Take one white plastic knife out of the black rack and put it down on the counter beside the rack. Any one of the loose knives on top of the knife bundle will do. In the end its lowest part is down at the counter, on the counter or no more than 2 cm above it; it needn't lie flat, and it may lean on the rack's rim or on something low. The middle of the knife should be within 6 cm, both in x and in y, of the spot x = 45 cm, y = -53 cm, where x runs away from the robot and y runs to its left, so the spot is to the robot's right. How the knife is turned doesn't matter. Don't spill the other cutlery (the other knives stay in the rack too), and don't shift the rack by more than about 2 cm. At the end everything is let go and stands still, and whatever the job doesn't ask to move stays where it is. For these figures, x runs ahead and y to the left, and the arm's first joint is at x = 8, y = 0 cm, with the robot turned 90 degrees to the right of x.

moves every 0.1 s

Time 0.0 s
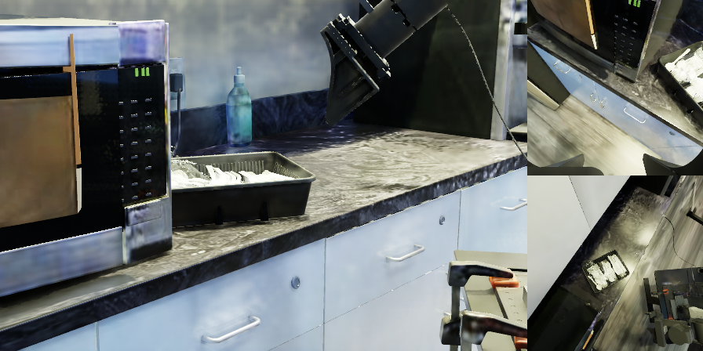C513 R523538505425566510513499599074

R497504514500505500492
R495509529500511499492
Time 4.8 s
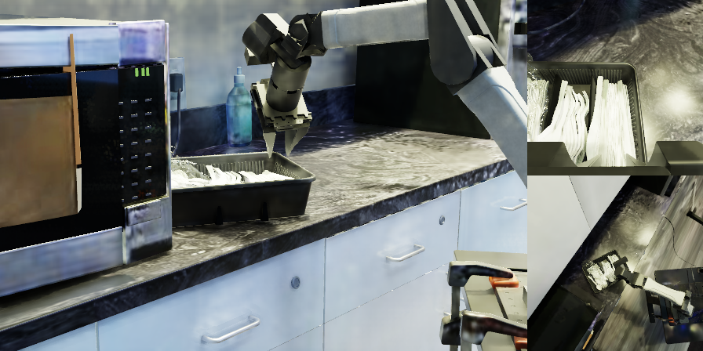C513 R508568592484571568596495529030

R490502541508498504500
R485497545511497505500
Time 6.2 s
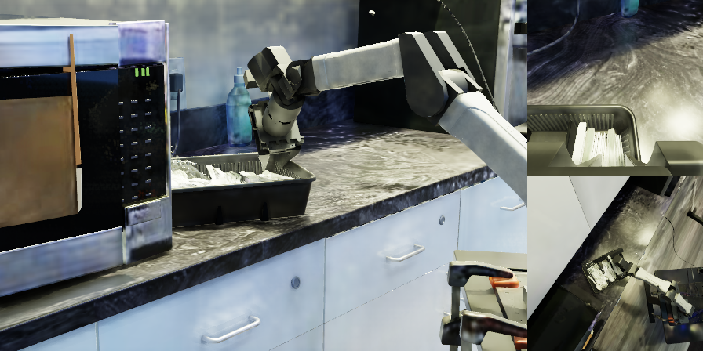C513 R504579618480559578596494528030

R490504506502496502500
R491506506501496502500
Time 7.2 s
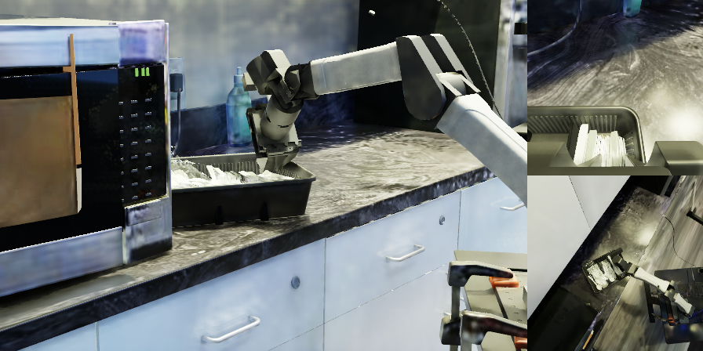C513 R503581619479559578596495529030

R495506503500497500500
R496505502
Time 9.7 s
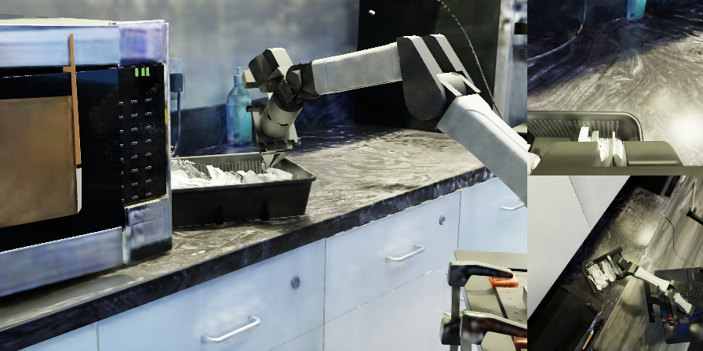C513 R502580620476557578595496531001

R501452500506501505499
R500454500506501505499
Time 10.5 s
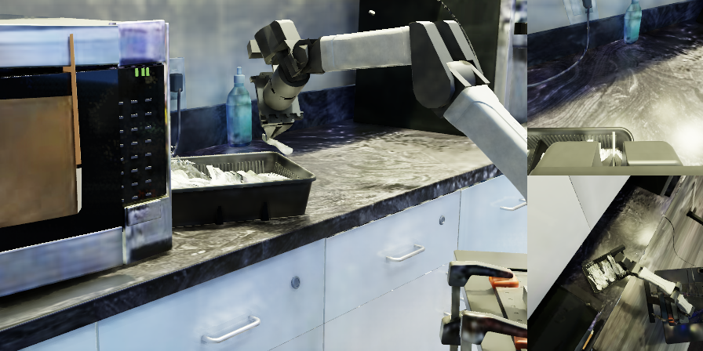C513 R502565621474551582595499530001

R499508499
R499508499
R499508499
R499507500
R499507500
R499507500
R499507500
R499506500
R510506510
R522505520
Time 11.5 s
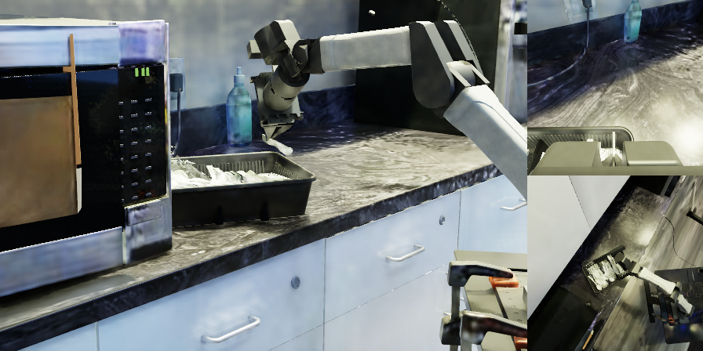C513 R502566620474551582595499530001

R528504526
R536504533
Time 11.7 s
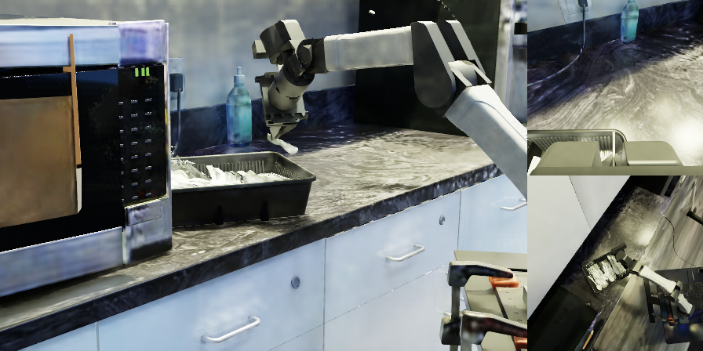C513 R507566624475551582596499529001

R539504536
R533503532
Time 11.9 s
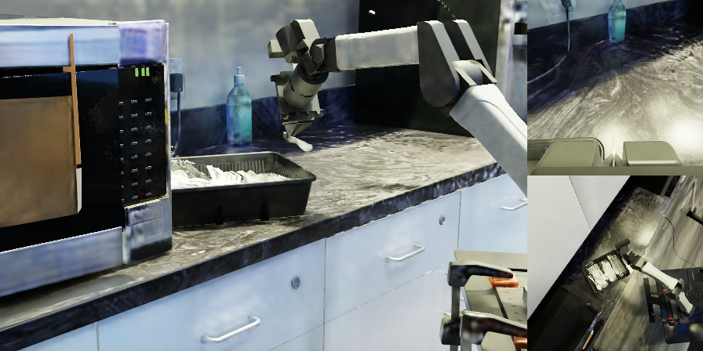C513 R515566630478552583596498527001

R529505530499496501499
R525507530500495501499
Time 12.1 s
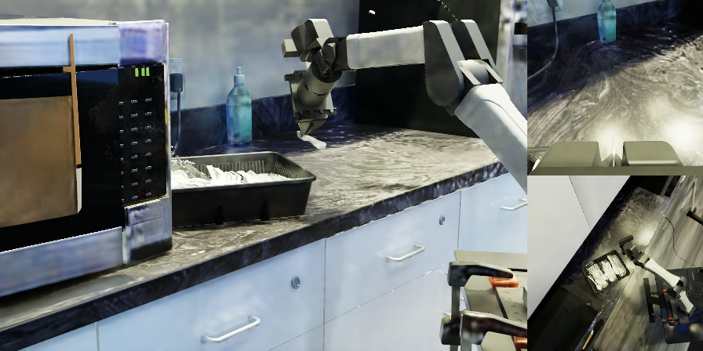C513 R521566634479552583597498526001

R522509529500495501499
R520521528499495501499
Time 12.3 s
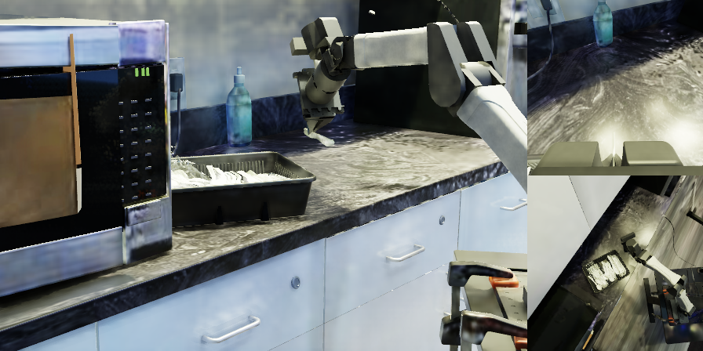C513 R523566637478552583596498527001

R520531528499495501499
R517535526499495501499
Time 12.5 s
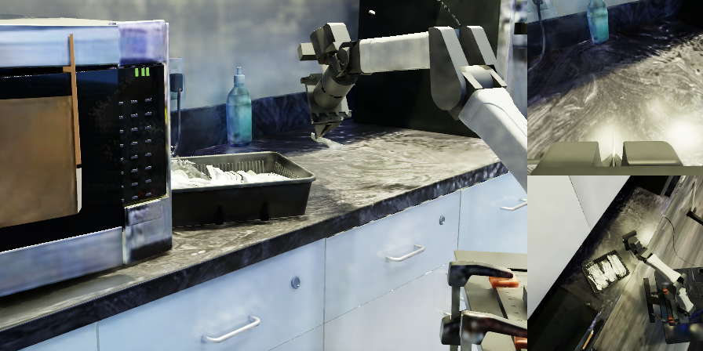C513 R527569641478553582596499527001

R510538521500496501499
R503537516501496501499
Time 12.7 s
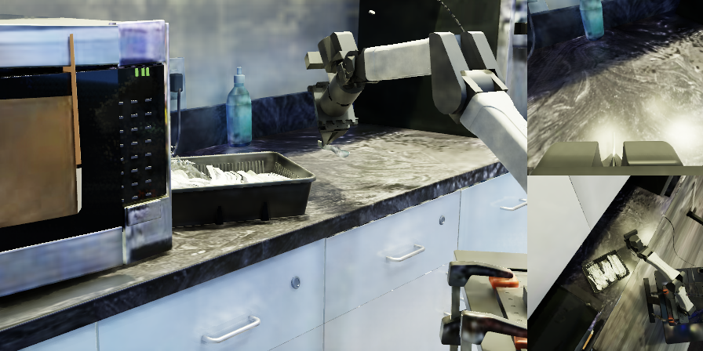C513 R531573644478554581596499527001

R499536511501496501499
R497535509501496501499
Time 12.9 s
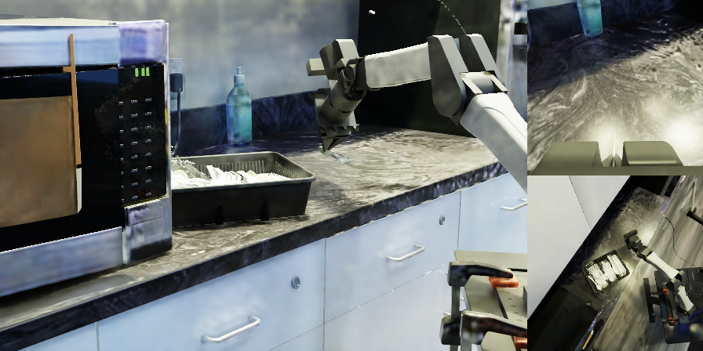C513 R532577646478554581596499527001

R498533508500496501499
R499528507500497501499
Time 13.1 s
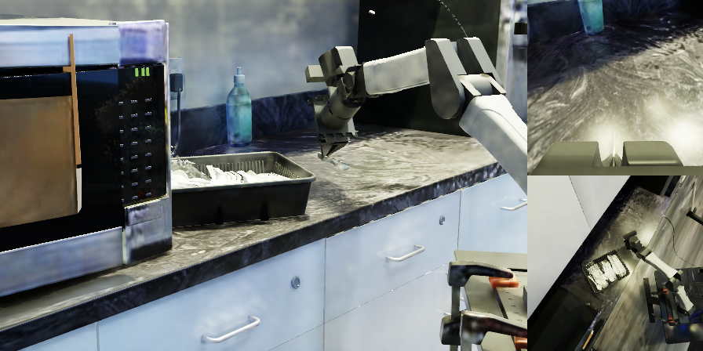C513 R531580646477554581596499528001

R499525505500497501499
R499524503
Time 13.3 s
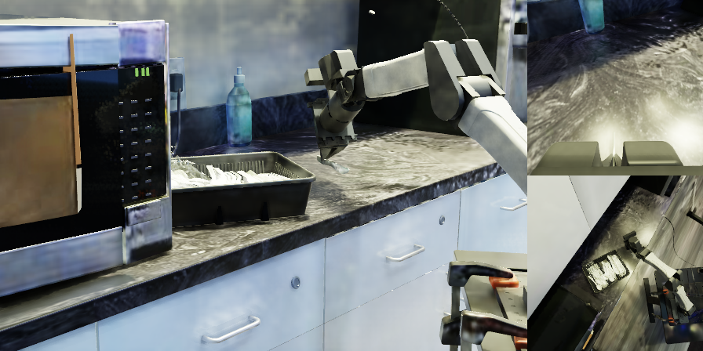C513 R531581647477554581596499528001

R500524503499497500499
R500525502498497500499
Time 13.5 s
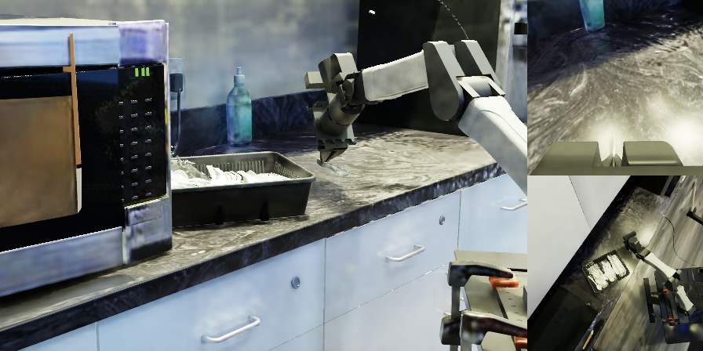C513 R531583647477554581596499528001

R500524502498497500499
R500524502498498500499
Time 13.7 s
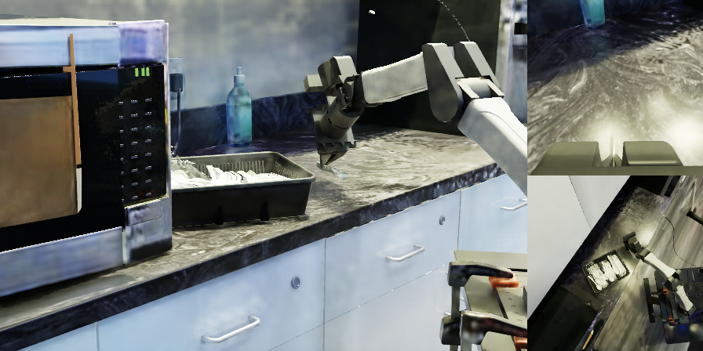C513 R531585646477554581596499529001

R500521502
R501518503499498500521
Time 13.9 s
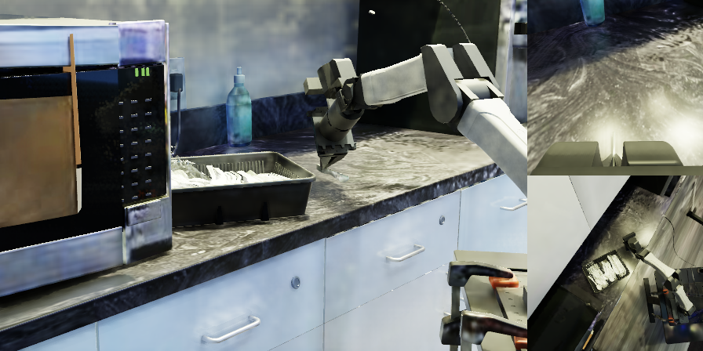C513 R531586646477555580596499529003

R501515503500498500521
R501514503500498500518
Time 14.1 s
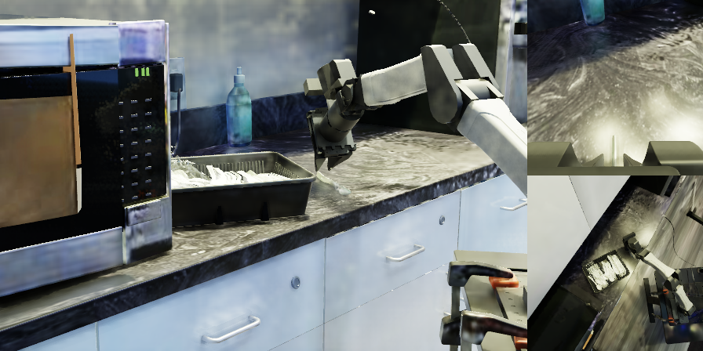C513 R531586646477555580596498529023

R501513503
R501513503
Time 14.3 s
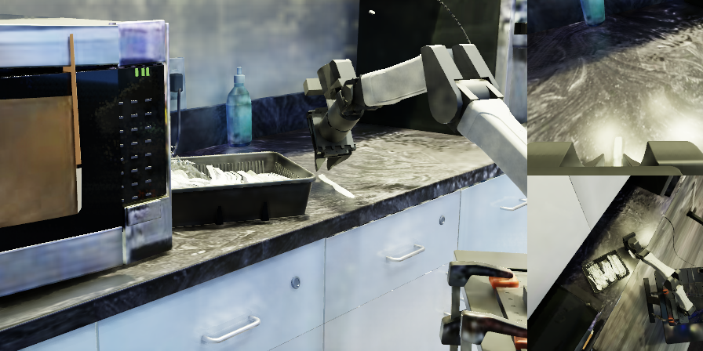C513 R530586647476555580596498529023

R500513502
R502513501
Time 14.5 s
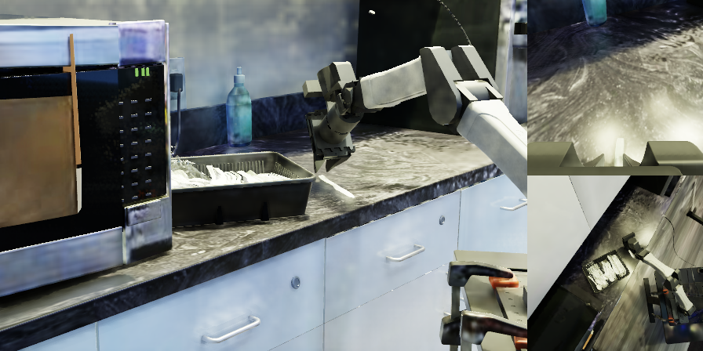C513 R530588647475555580595499530023

R503510500
R503504501
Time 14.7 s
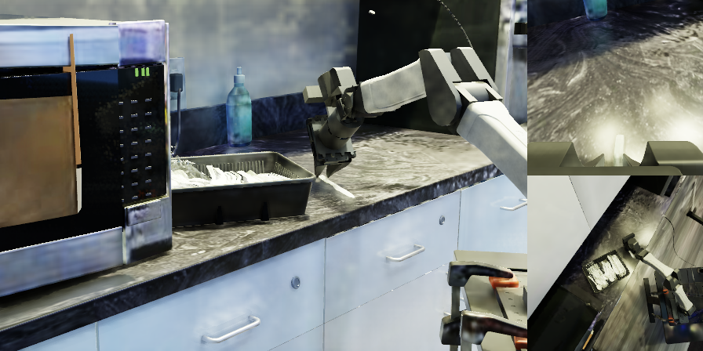C513 R531590647475556579595498531023

R501498501
R499495501
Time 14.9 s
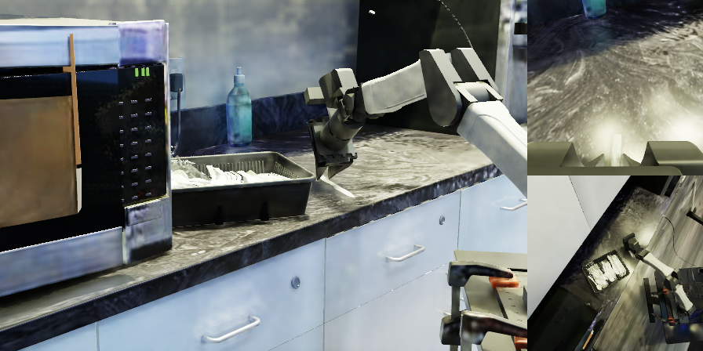C513 R531591647476556579595498531023

R498495501
R498496500
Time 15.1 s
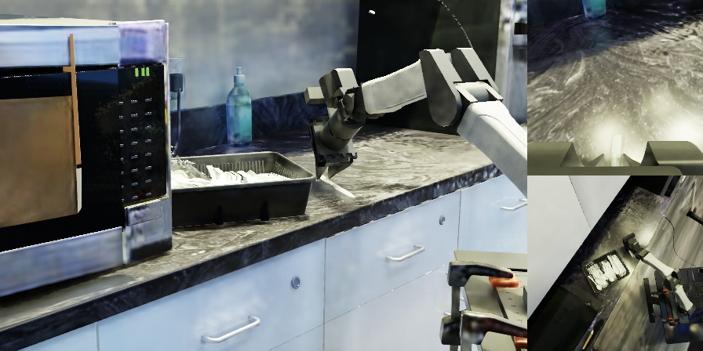C513 R531591647475556579595498531023

R499496500
R498496500
R498496500
R499496500
R500496501
R500496501
R499496500
R499490501501500501500
R499484502502500502500
R501469498
R501453494
R504442484
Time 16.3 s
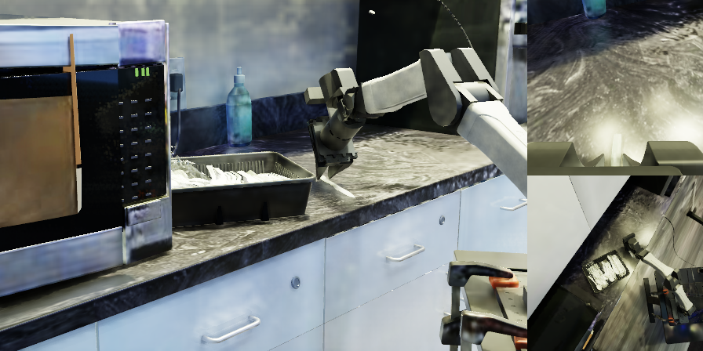C513 R531590646476557579595498531023

R508430474
R509432472503500502500
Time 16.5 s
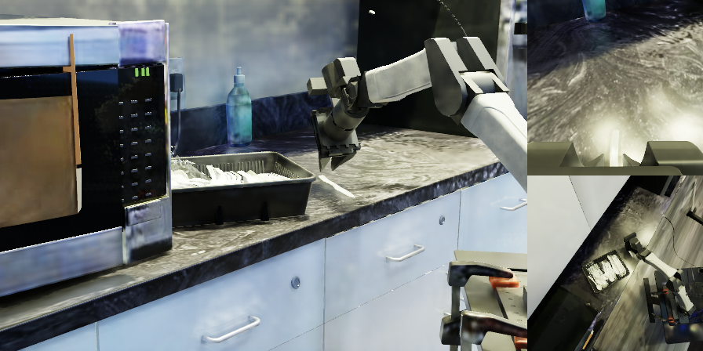C513 R533583643476556579595498531023

R508444475503500502500
R505465479
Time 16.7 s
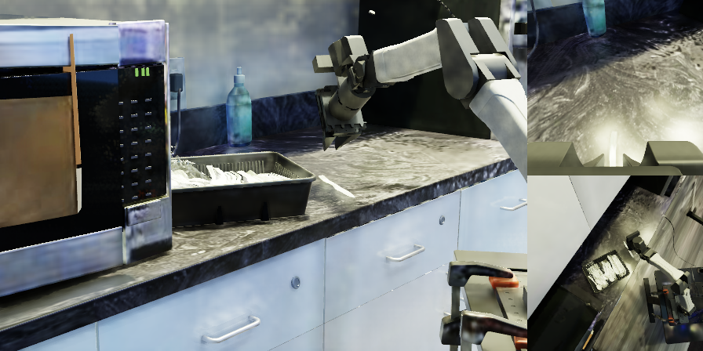C513 R534573641475553581595499531023

R503485480
R502493482
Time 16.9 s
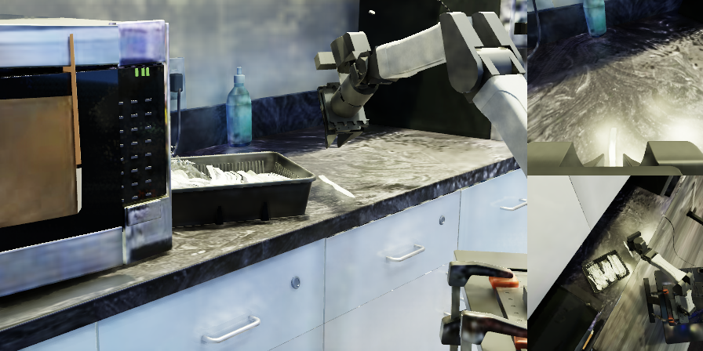C513 R535574639475555580595499531023

R501489483
R501478486
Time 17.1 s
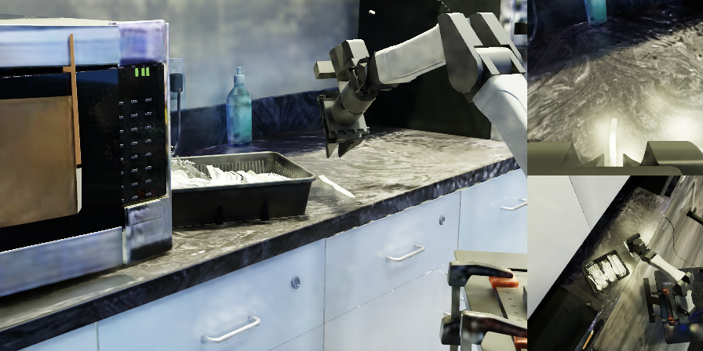C513 R535577637475557578595498531023

R501469487504501503500
R500465490505501503500
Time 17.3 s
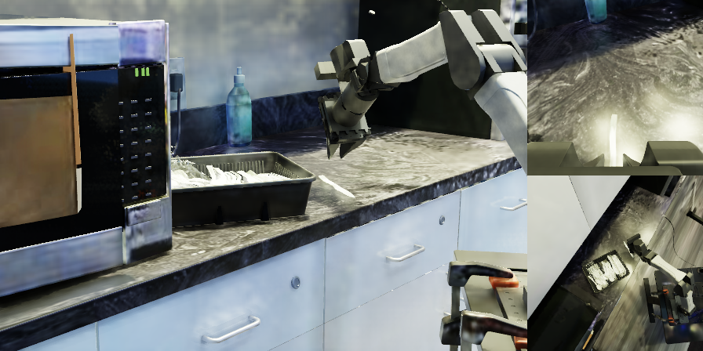C513 R536577635476558578595498531023

R498467492505501503500
R498472495505501503500
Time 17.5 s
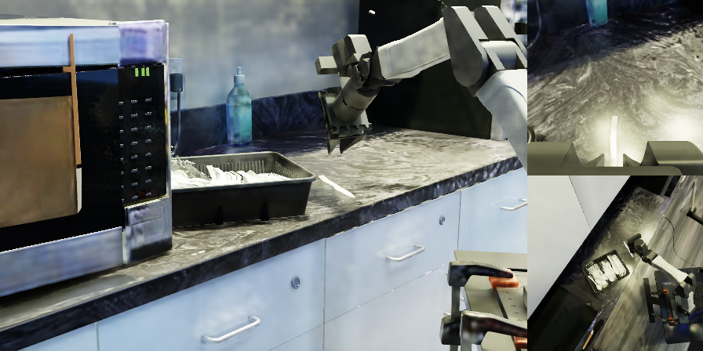C513 R536575635475557578595498532023

R499477495504501503500
R500480495503501502500
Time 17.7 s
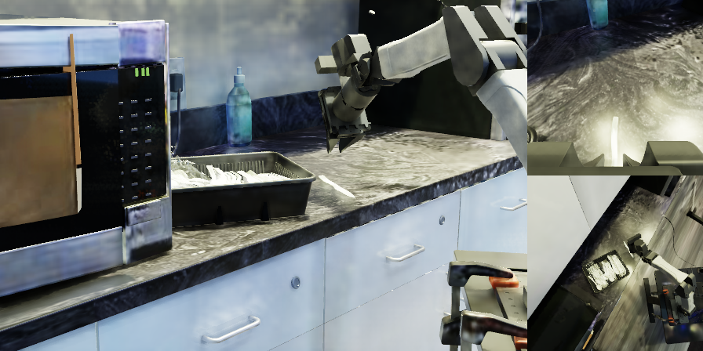C513 R536575635475556579595498532023

R500479495503501502500
R499478497503501502500
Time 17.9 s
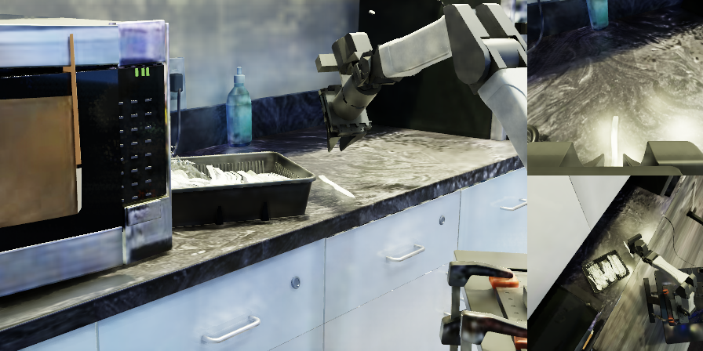C513 R536572634474556579595499532023

R500483498502501502500
R500493499
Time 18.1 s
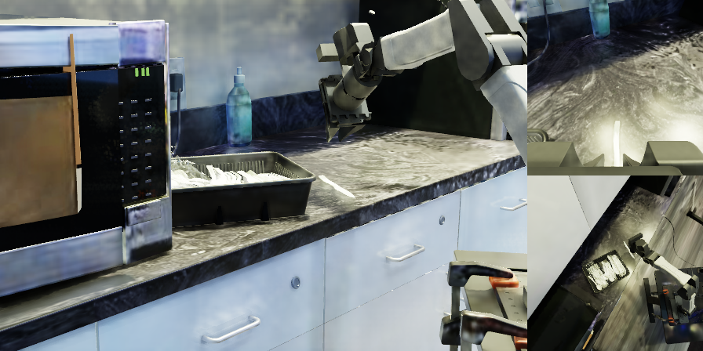C513 R535568634473553580595500532023

R502503500
R502508500
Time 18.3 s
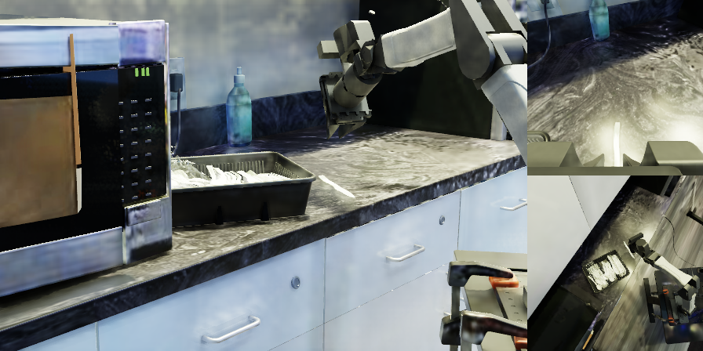C513 R535567634473553581595500531023

R502508500
R502508500
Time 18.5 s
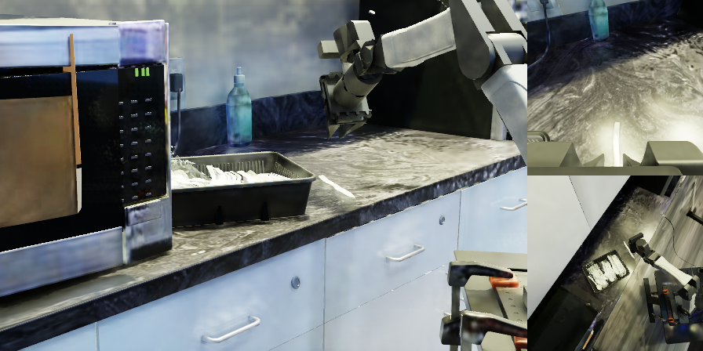C513 R535567634474553581595500531023

R501508500
R501508500
R501508500
R501508500
R501507500
R501508500
R501507500
R501507500
R501507500
R501507500
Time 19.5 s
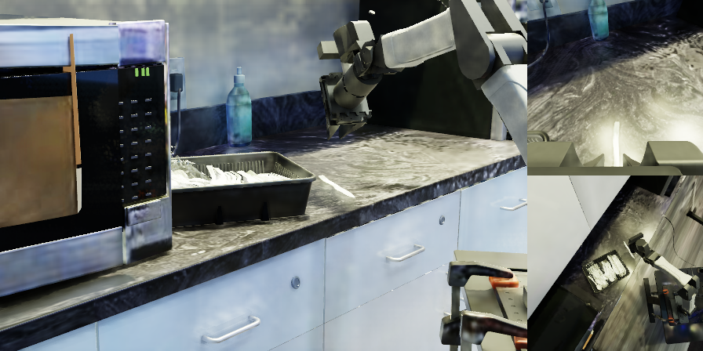C513 R535568634474553581595500531023

R501505500
R500503500
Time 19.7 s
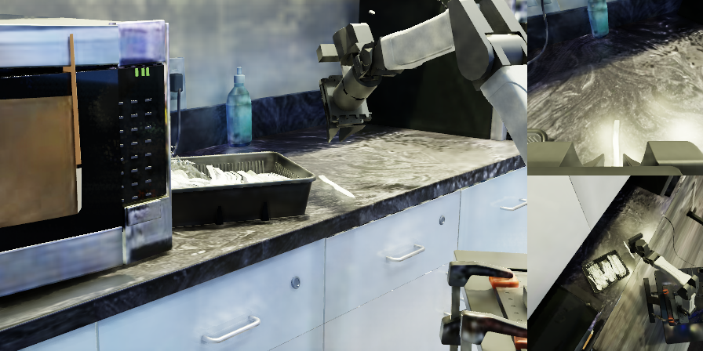C513 R535569633474554580595500531023

hold
hold
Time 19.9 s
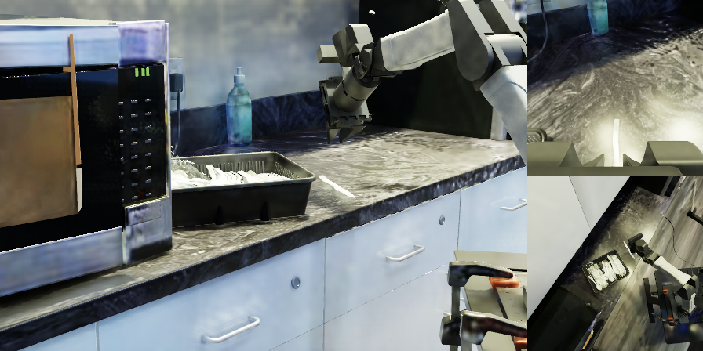C513 R535569633474554580595499531023

R500498501
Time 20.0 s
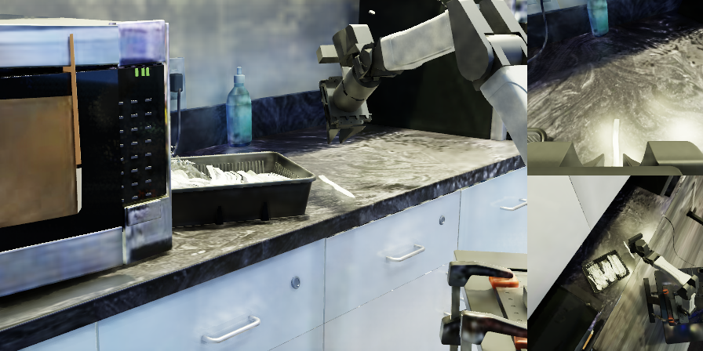C513 R535569633474554580595499531023

done
